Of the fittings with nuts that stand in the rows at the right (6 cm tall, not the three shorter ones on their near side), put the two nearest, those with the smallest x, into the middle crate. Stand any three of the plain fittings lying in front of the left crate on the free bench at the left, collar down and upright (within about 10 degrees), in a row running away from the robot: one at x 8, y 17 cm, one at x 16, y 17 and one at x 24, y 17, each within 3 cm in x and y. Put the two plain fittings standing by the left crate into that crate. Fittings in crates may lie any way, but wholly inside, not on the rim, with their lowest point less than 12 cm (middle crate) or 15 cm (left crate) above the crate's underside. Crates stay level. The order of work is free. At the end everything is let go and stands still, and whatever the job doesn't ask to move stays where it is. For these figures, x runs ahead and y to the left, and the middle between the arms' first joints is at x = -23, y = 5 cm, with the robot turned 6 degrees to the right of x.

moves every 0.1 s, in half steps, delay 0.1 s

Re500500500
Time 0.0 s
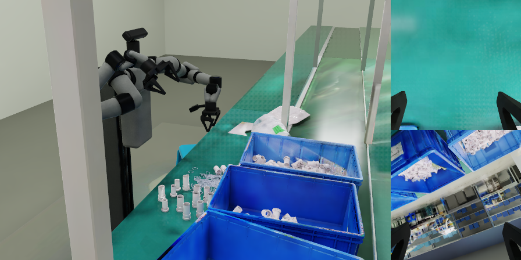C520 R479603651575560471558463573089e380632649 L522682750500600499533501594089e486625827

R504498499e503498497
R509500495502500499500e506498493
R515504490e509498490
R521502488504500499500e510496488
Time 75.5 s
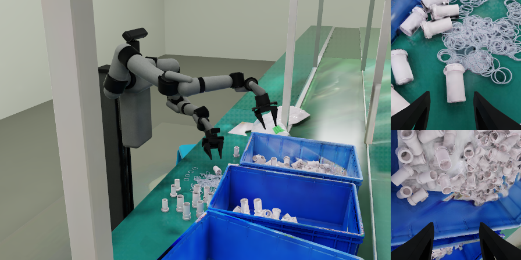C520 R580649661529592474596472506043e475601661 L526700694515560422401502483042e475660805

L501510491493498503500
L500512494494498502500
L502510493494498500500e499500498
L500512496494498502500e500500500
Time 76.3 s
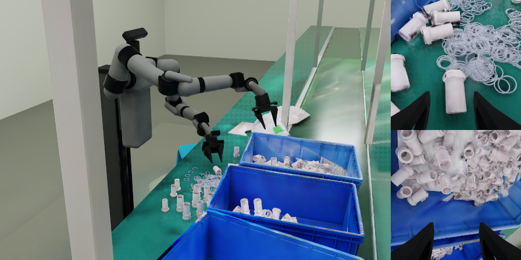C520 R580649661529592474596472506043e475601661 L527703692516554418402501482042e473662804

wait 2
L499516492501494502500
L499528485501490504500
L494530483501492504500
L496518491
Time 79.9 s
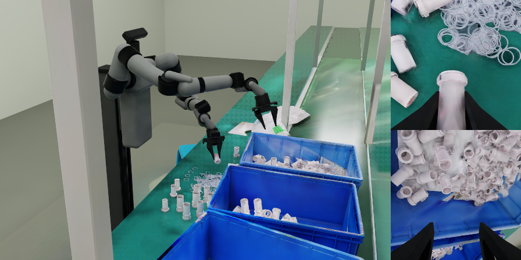C520 R580649661529592474596472506043e475601661 L527699698513585449401511493023e491650798

L520464552538514492490
L520470554538514492490
L522476558540514492490
L523482560539512490490
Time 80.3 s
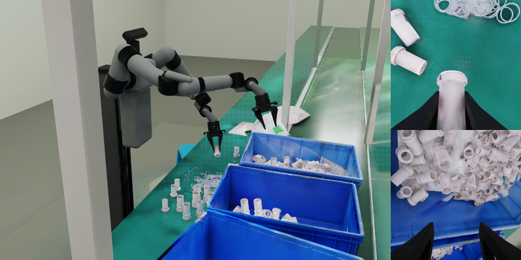C520 R580649661529592474596472506043e475601661 L528695708512595472401514507023e501634797

L524480557537512490490
L522486558538512492490
L524488557538512492490
L522492554537514490490
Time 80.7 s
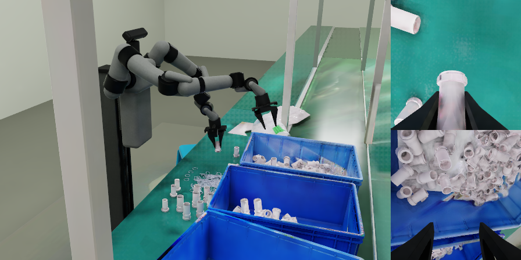C520 R580649661529592474596472506043e475601661 L530696721514599498403514520023e507619794

L519496546537516490490
L518502547538514492490
L518506542536514493490
L516514537535514491490
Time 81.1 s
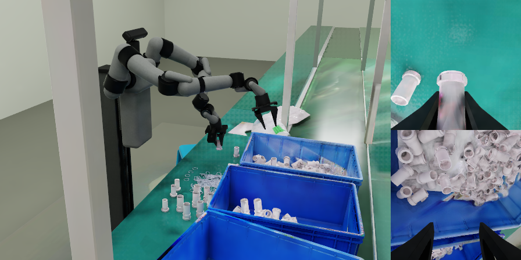C520 R580649661529592474596472506043e475601661 L533698732519596523406511533023e509609786

L513520534536514493490e505472434
L505510513520508497490e503480452
L506508504516508496490
L508512505519510495490
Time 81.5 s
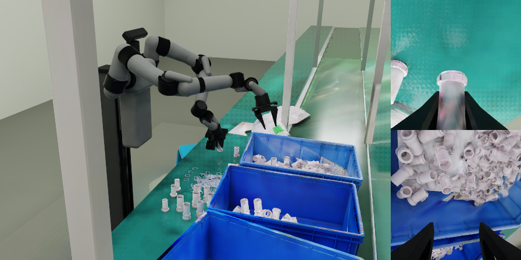C520 R580649661529592474596472506043e475601661 L535702738525589538409508541023e510605776

L500520513521508499490
L499512503513506500490
L502510499510504498490
L501512502510504498490
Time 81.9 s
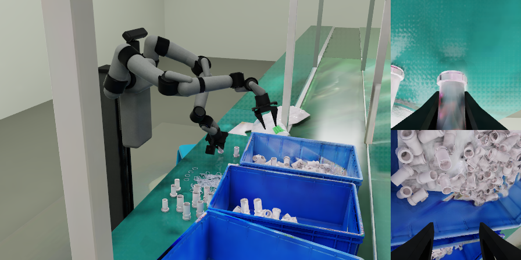C520 R580649661529592474596472506043e475601661 L535706740527584548411503546023e510606770

L499510498507504497490
L497508499
L496508501504502500490
L499508503506502500490e496500478
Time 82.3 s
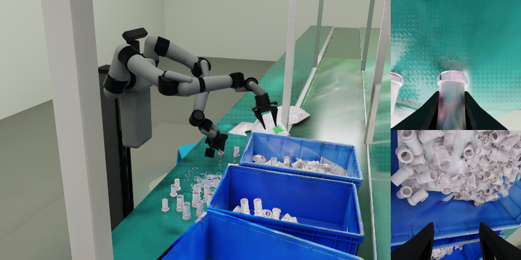C520 R580649661529592474596472506043e475601661 L535708740530581550412502548023e509607766

L498508501506502500490e497500475
L496506495
L498504494
L498502494
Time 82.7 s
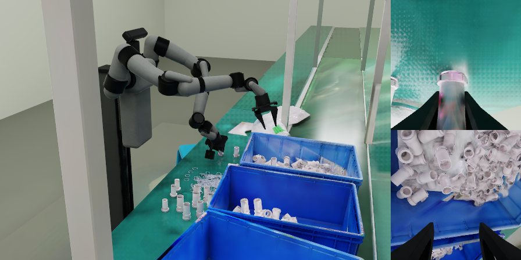C520 R580649661529592474596472506043e475601661 L535709741530579553412501548024e509608763

L499502496
L499502496
L499502496
L499502496
L499502496
L499502496
L499502496501502502521
L499502496501502502521
L497502497500500500517
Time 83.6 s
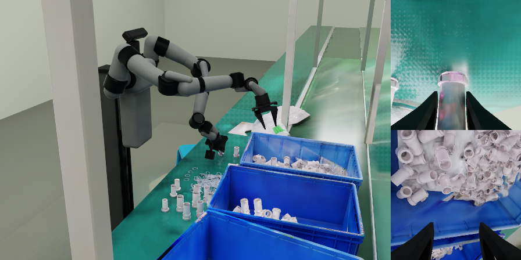C520 R580649661529592474596472506043e475601661 L535709741530579553413501549041e509608763

hold
hold
hold
hold
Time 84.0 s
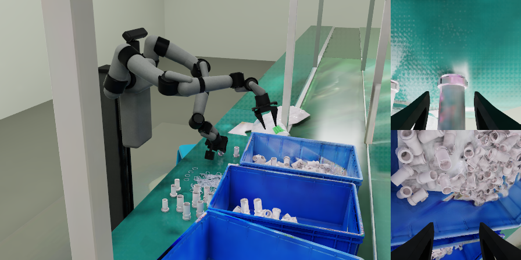C520 R580649661529592474596472506043e475601661 L535710741530579553413501549043e509606763

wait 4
L499484498501512502500
L498468494500522504500
L497454486500532504500
L503448490501536502500
L499452481500540504500
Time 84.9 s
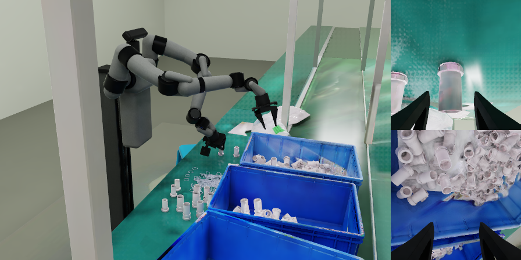C520 R580649661529592474596472506043e475601661 L533703738537580547424497565043e508599764

L500454472500542504500
L504458466499542503500
L502462465499540503500
L507466461499540503500
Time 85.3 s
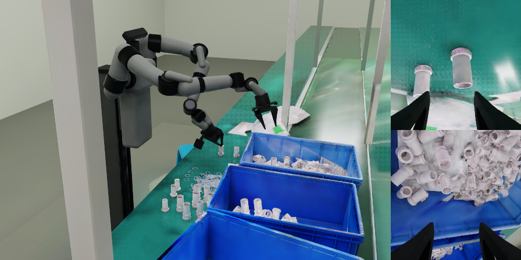C520 R580649661529592474596472506043e475601661 L531695732545583534445495583043e506587765

L510470458499540503500
L514474456500540504500
L514478456500540504500e492476518
L518480457500540504500e495484521
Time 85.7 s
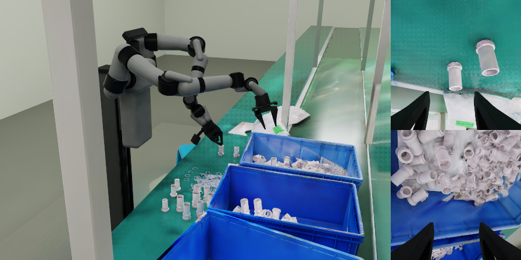C520 R580649661529592474596472506043e475601661 L533691722550584520472494596043e504580765

L519484459500538504500
L521488454500540504495
L528486451499540503495
L527490452499540503500
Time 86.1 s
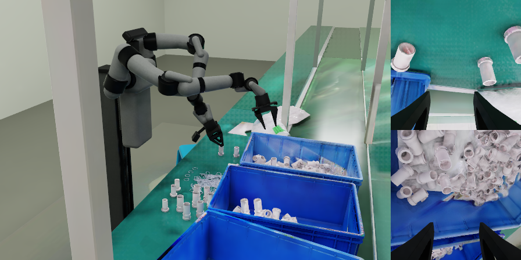C520 R580649661529592474596472506043e475601661 L535689714549587506499493600039e503578767

L524492450499540503500e505506507
L521498449499540503500e508514505
L521506454500538504500
L523514464502538506500
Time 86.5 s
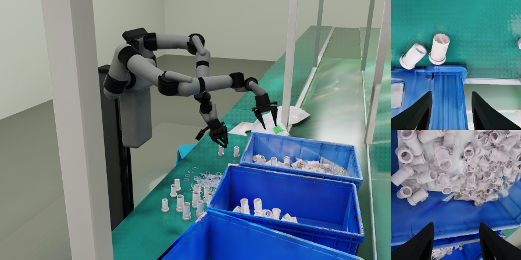C520 R580649661529592474596472506043e475601661 L540689704547588492527494596039e503578766

L519512454500540506500
L513516448498542505500
L515522454500542504500
L512530459500540506500
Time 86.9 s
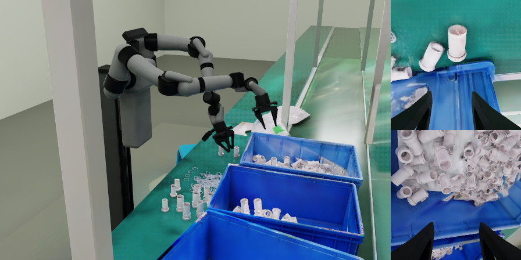C520 R580649661529592474596472506043e475601661 L544692695539590479553496585039e504582762

L510530460500540506500e510542477
L503520475501524504500e508530488
L501524485501520504500
L503524486501524504500
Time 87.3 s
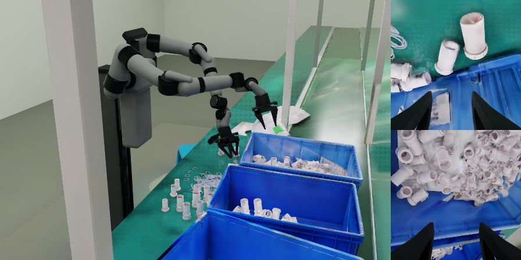C520 R580649661529592474596472506043e475601661 L545696689532591472569498572039e506589758

L507526485501524502500
L503518490501516502500
L498518494501512502500
L501516497503510501500
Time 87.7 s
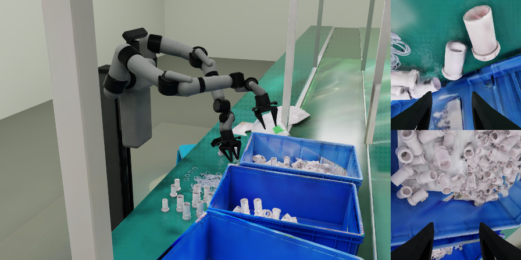C520 R580649661529592474596472506043e475601661 L546699685527591467577500563039e506592755

L503518501503508501500
L501516502503508501500
L499514503503508501500
L501514502503508501500
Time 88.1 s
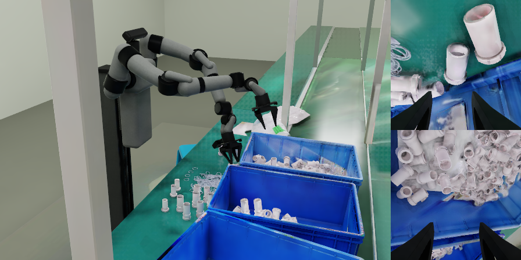C520 R580649661529592474596472506043e475601661 L547701685524591466580501559039e506595753

L503514501503506501500
L501512504502506499500
L500508504
L500506504
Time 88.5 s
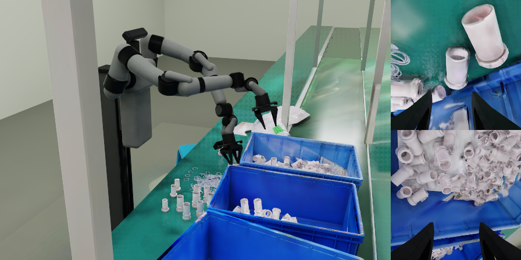C520 R580649661529592474596472506043e475601661 L547703685523591466582501557039e506596752

L501504504
L501502504
hold
hold
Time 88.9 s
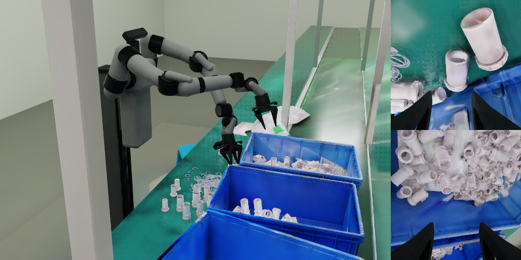C520 R580649661529592474596472506043e475601661 L547703685523591466583500556039e506597752

hold
L506516500
L508528499
L503532497
L495520493
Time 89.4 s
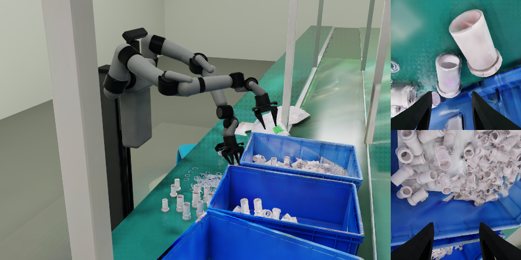C520 R580649661529592474596472506043e475601661 L549707685523591467583500556039e506600751

L498514494
L500514496
L501516497
L498512494
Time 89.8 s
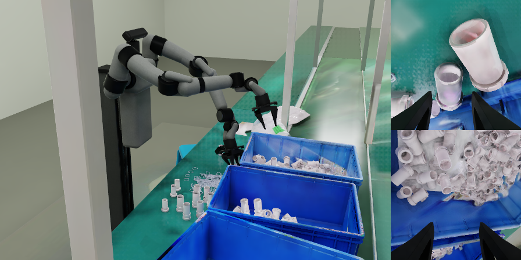C520 R580649661529592474596472506043e475601661 L549710685523591467583500556039e506603750

L500510494
L500510496
L499510496
L498510494
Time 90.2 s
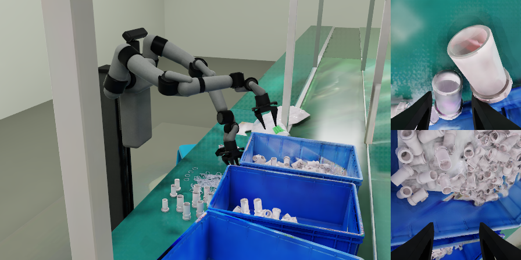C520 R580649661529592474596472506043e475601661 L549712684523591467583499556039e505605749

L497506497
L495504498
L496504500501500502475
L496502500501500502475
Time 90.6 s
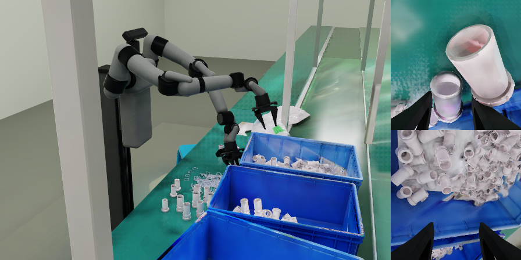C520 R580649661529592474596472506043e475601661 L550712684524591466583499556027e505605748

L495502498501502502486
L496502500501500502492
L496502500501500502492
L497502499500500500492
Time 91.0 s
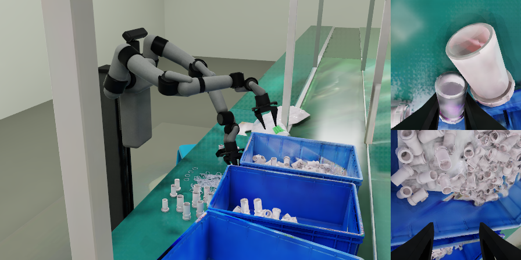C520 R580649661529592474596472506043e475601661 L550712684523591467583499556023e505606748

hold
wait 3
L497484503500494511490
L494466507501486519490
L495448515501478525490
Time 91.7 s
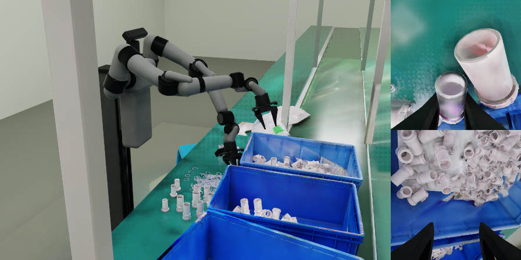C520 R580649661529592474596472506043e475601661 L546712684517593468581506559023e505604749

L505440526502476527490
L501444536502474529490
L495450538502474529490
L495454543502474529490
